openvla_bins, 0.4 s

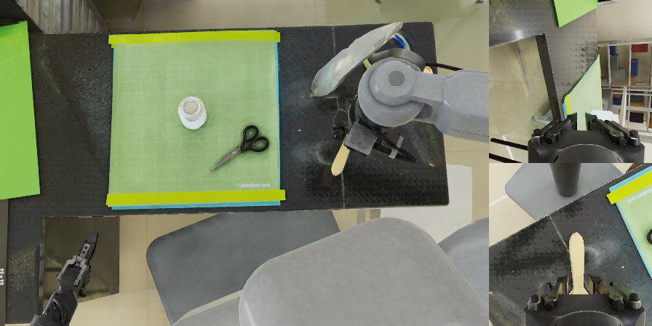R 198 -40 1161, -2 21 98, -91 -42 7, 32. L -283 137 1148, 29 -83 48, 11 -48 -87, 15. Camera 1215, 0 -17 -99

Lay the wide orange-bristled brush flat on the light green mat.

92 140 122 126 129 139 40 128 128 128 128 128 128 43
